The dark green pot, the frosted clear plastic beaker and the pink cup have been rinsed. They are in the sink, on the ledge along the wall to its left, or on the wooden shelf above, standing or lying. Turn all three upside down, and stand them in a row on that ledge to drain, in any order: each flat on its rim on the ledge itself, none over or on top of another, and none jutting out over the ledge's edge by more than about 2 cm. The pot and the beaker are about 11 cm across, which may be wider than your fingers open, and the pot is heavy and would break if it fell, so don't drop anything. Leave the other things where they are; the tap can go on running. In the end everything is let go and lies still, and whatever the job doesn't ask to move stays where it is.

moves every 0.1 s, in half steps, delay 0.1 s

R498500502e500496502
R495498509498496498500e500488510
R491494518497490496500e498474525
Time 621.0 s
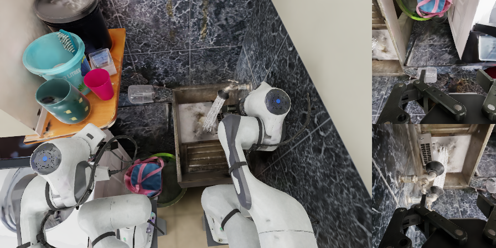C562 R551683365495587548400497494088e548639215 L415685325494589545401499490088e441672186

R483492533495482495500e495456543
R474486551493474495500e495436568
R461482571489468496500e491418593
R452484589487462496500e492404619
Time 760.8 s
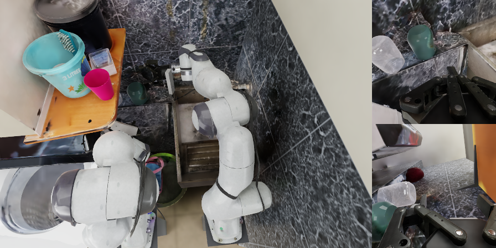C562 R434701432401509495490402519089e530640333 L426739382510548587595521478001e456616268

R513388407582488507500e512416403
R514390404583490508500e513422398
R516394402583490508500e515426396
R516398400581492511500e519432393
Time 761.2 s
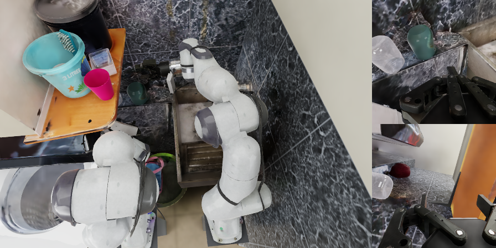C562 R435684420401508490495403475089e532629322 L426739382510548587595521478001e456616269

R516402400579492511500e521438393
R518408400577494513500e523444393
R520414401575494514500e523452393
R520420403573494514500e523458395
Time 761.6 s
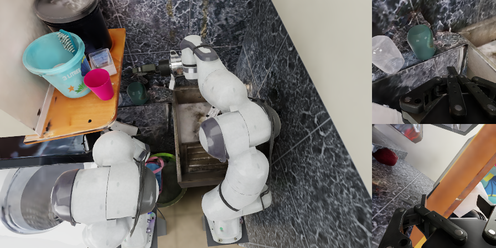C562 R436670406401506487503422438089e535621308 L426740382510548587595520478001e456616269

R521424405571496514500e523464397
R519428410567496515500e524470401
R520434412563498516500e525474405
R518440416559498514500e525480409
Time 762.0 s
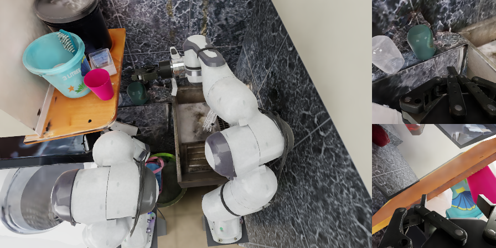C562 R439659393401505484511450414089e537616296 L426740382510548587595520478001e456616269

R519444422553498515500e524484415
R516448428549498514500e524488423
R516454437545500515500e523490429
R515460445539500514500e520494438
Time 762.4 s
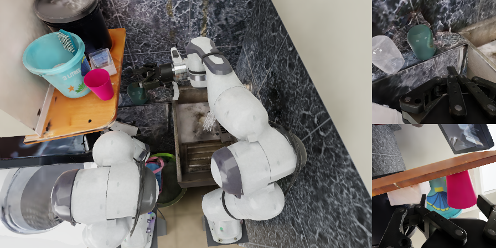C562 R441652382402503482517477404089e540614285 L426740382510548587595520478001e456616269

R512464451533500513500e519496446
R511468460526502512500e517498455
R509472470520502511500e514498463
R507476481513502508500e511498472
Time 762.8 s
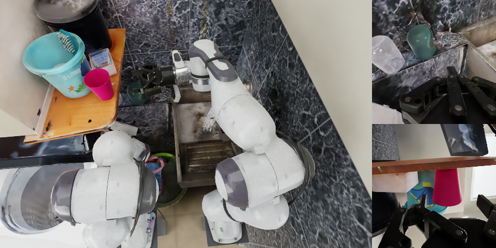C562 R443649375402502481519495402089e542613279 L426740382510548587595520478001e456616269

R504480489507502507500e509500480
R501482496505504505500
R500484498503504506500
R500484498501504504500
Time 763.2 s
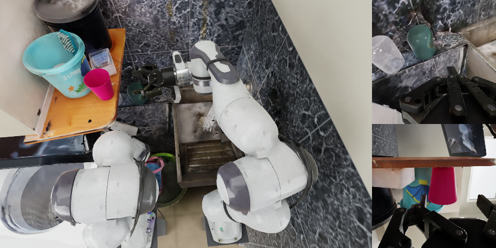C562 R444648373402502480520499402089e543613277 L426740382510548587595520478001e456616269

R500484498
R500484500
R500488502
R499492504
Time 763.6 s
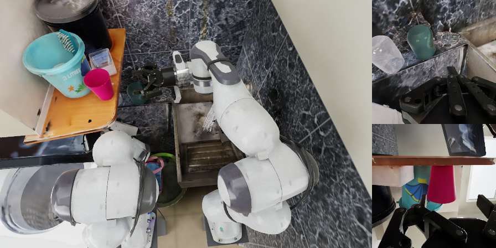C562 R444647372402501481519500402089e543613276 L426740382510548587595520478001e456616269

R497496505
R497500505
R497500505
hold
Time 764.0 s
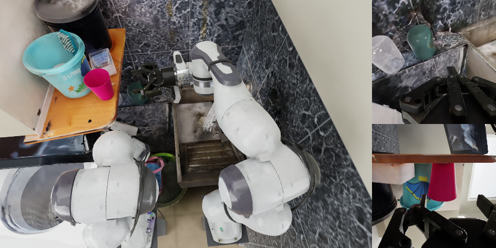C562 R444646373402500482518500402089e544613275 L426740382510548587595520478001e456616269

hold
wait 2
R469502497
R440504492
R438506490
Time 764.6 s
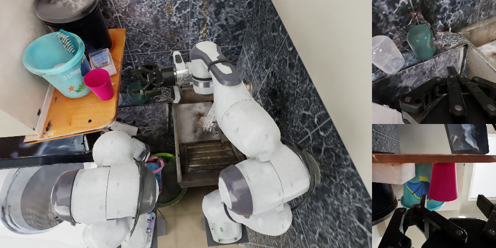C562 R442646373401500483517500401089e543613275 L426740382510548587595520478001e456616269

R423508489
R420510493
R435508499
R436508503
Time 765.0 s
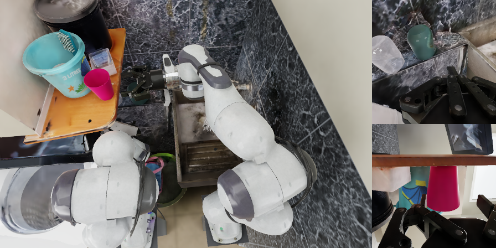C562 R431647368401501483517499401089e542613275 L426740382510548587595520478001e456616269

R440506508
R452504514
R452504514
R454504516
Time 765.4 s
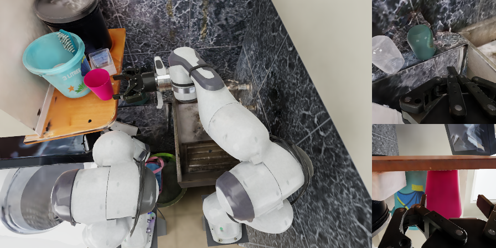C562 R425647367401501483517498401089e541613275 L426740382510548587595520478001e456616269

R456504515
R464502516
R466502516
R468502515
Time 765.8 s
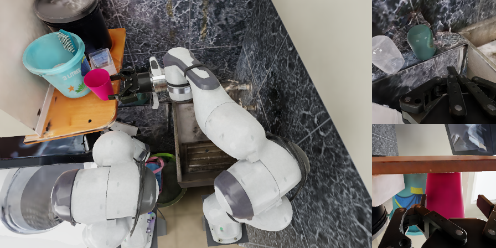C562 R421647367401501483517498401089e540613276 L426740382510548587595520478001e456616269

R466502516
R464504514
R464504514
R468504515
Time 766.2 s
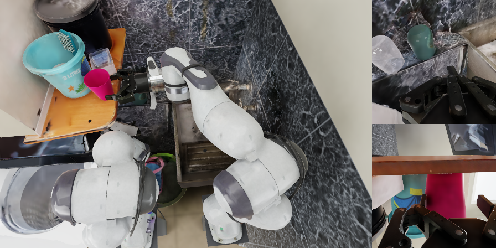C562 R419647366401501483517498401089e540613277 L426740382510548587595520478001e456616269

R474504516
R479504518
R483502517505498503460
R483502517505498503460
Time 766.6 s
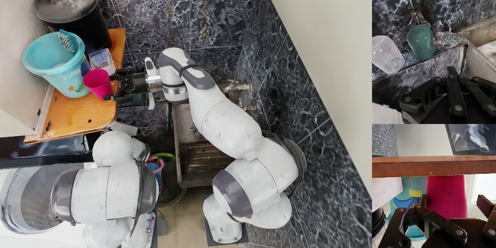C562 R418647366401501483517498401088e539613278 L426739382510548587595520478001e456616269

R484504515504498501460
R488504512502498502460
R495504507502498500460
R500504502500498500460
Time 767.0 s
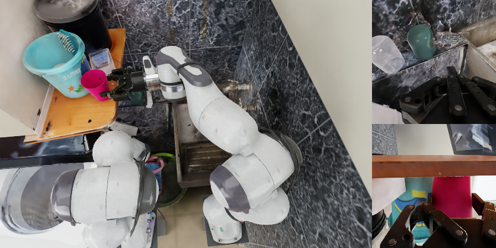C562 R415647368402500483517500402071e538613281 L426739382510548587595520478001e456616269

R504504499500498500460
R506504497
R505504495
R505504495
R505504495
R505504495
R506504497
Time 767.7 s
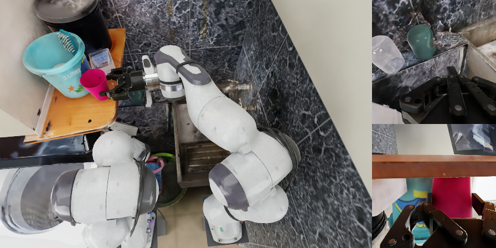C562 R415647369402500482518500402071e537613282 L426739382510548587595520478001e456616269

R506504497
R506504497
R504504497
R504504497
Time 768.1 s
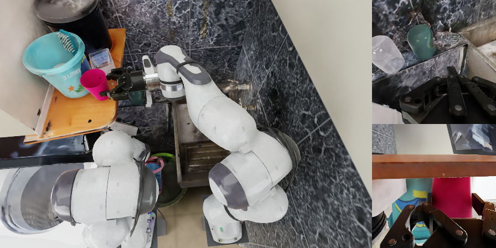C562 R415647368402499482518500402071e538613282 L426740382510548587595521478001e456616269

R504504497
R504504497
R504504497
R504504497
R504504497
R504504497
R518490499
R531474501
R551460504
R568444505
R555444499
R535450492
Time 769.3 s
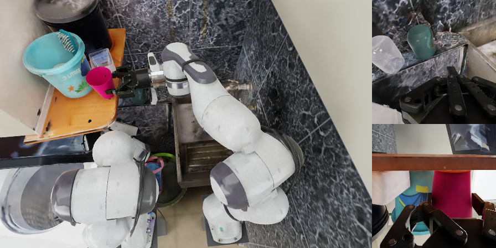C562 R423645371402500481519501402071e539613280 L426740382510548587595521478001e456616269

R514462487
R502472486
R500478488
R499486492
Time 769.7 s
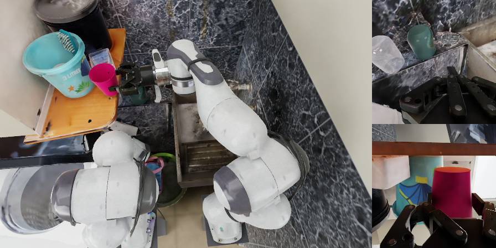C562 R425642370402500482518500402071e540613278 L426740382510548587595521478001e456616269

R497494496
R496500499
R496502501
R496502503
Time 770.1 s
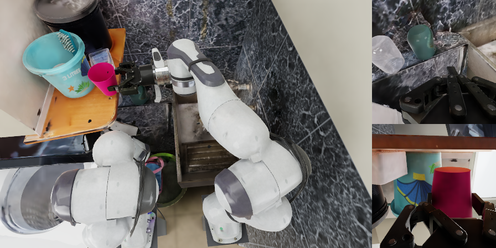C562 R425640369402500481519500402071e541613276 L426740382510548587595521478001e456616269

R497502505
R497500505
R497500505
R497500507
R499500506
R499500504
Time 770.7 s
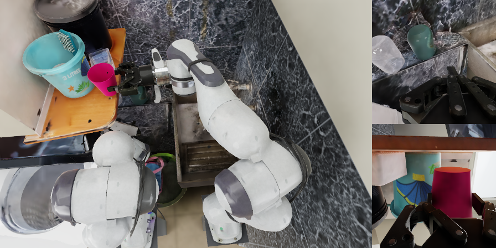C562 R425640369402500482518500402071e541613276 L426740382510548587595521478001e456616269

R499500504
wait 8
R525496506
R552494508
R574496508494500499490
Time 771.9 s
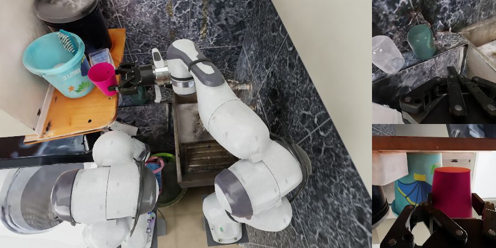C562 R426640370402500482518500402071e541613276 L426740382510548587595521478001e456616269

R585496500488498498490
R582498492485498496490
R572500484485498496490
R561500480485498496490
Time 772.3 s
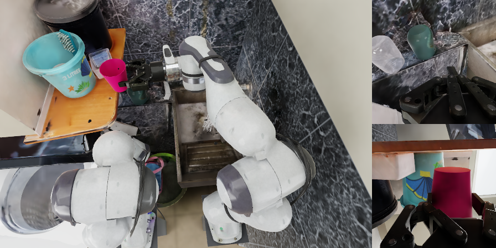C562 R435640374402500483517495402071e543613277 L426740382510548587595521478001e456616269

R553502475485498496490
R547502476487498496490
R541502477489498498490
R539500477491500497490
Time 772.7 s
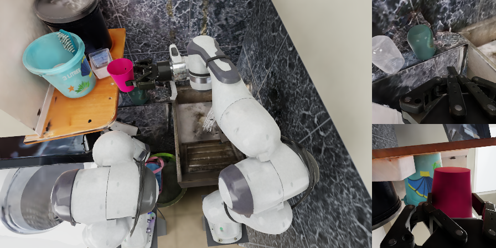C562 R441640374402500482517488402071e544613276 L426740382510548587595521478001e456616269

R537500478491498497490
R538500475491498497490
R535498476491498497490
R528498475
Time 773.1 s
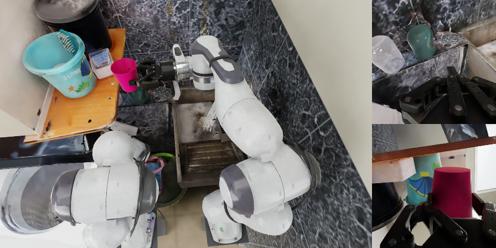C562 R444640374402500482517484403071e544613275 L426740382510548587595521478001e456616269

R524498474
R520500474
R518500475
R518500475
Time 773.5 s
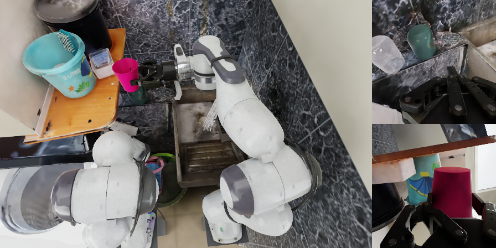C562 R445640374402500482517483403071e544613275 L426740382510548587595521478001e456616269

R517498479
R511498484
R504498489
R497500496
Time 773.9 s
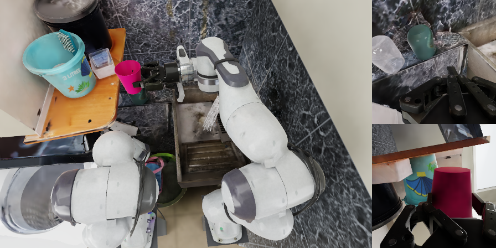C562 R447640372402500482518482403071e545613272 L426740382510548587595521478001e456616269

R496502501
R495502505
R497502507
R497502509
